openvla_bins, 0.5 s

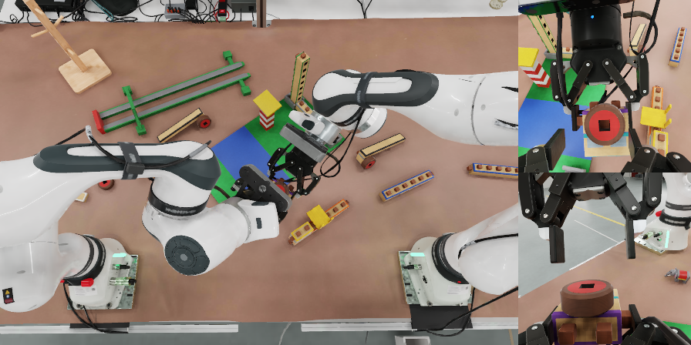R 52 52 843, -56 79 25, -75 -61 25, 75. L 30 53 780, 41 -19 89, 73 65 -20, 70. Camera 1036, -1 -35 -94

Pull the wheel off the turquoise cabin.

128 128 128 128 128 128 103 132 126 136 128 128 128 205
